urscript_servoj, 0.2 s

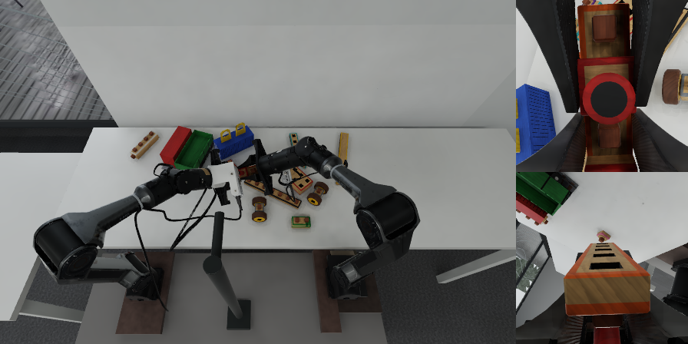R joints 27 90 -61 59 49 55, 267 1 203, 10 79 -61, -87 -23 -44, 31. L joints -38 77 -49 -30 20 69, 272 33 177, 48 -57 -66, -87 -22 -44, 31. Camera -175 -37 889, 54 0 -84, 0 -100 0
servoj([0.4787, 1.5708, -1.0684, 1.0340, 0.8481, 0.9684]) # right
rq_move(170) # right
servoj([-0.6684, 1.3420, -0.8545, -0.5176, 0.3416, 1.1969]) # left
rq_move(169) # left

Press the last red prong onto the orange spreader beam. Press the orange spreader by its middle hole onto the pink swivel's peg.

servoj([0.4800, 1.5675, -1.0658, 1.0311, 0.8483, 0.9711]) # right
rq_move(112) # right
servoj([-0.6689, 1.3477, -0.8603, -0.5007, 0.3498, 1.1741]) # left
rq_move(255) # left
